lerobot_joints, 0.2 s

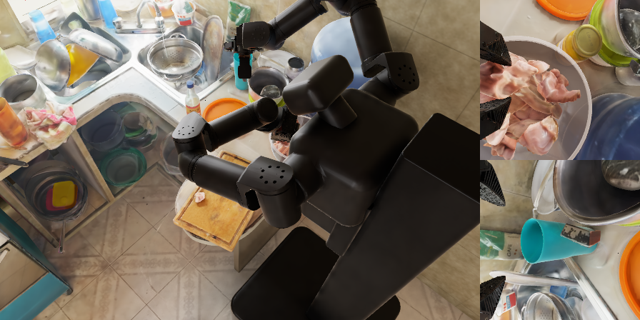R joints -121 -33 144 -99 12 29 60, 612 -337 217, 47 -50 -73, 73 68 0, 90. L joints -76 8 -98 -111 124 40 64, 249 -172 99, 20 -36 -91, -88 -48 -1, 44. Camera -212 580 1222, 39 -42 -82, -74 -68 0
{"right_j1.pos": -121.1, "right_j2.pos": -33.1, "right_j3.pos": 144.0, "right_j4.pos": -99.4, "right_j5.pos": 12.5, "right_j6.pos": 29.3, "right_j7.pos": 60.5, "right_grip.pos": 95, "left_j1.pos": -76.5, "left_j2.pos": 8.0, "left_j3.pos": -97.5, "left_j4.pos": -110.8, "left_j5.pos": 123.8, "left_j6.pos": 40.5, "left_j7.pos": 63.7, "left_grip.pos": 47}

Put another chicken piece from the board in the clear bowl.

{"right_j1.pos": -121.1, "right_j2.pos": -33.1, "right_j3.pos": 144.0, "right_j4.pos": -99.4, "right_j5.pos": 12.5, "right_j6.pos": 29.3, "right_j7.pos": 60.5, "right_grip.pos": 95, "left_j1.pos": -76.4, "left_j2.pos": 8.0, "left_j3.pos": -97.8, "left_j4.pos": -110.8, "left_j5.pos": 123.7, "left_j6.pos": 40.5, "left_j7.pos": 63.7, "left_grip.pos": 30}
